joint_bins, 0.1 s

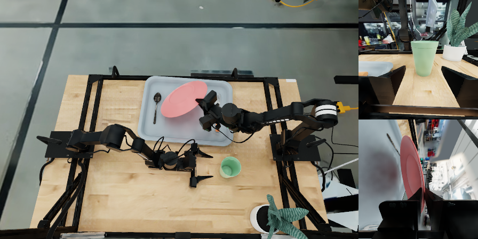R joints -10 91 36 39 30 -83, 163 -60 171, 65 72 -23, 14 19 97, 3. L joints -11 140 65 73 -10 0, -95 -116 60, -4 -100 -5, -100 4 -1, 77. Camera -305 26 1031, 40 -1 -91, 1 -100 1

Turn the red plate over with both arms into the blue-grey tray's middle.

128 128 128 128 128 128 0 128 127 127 128 128 128 255
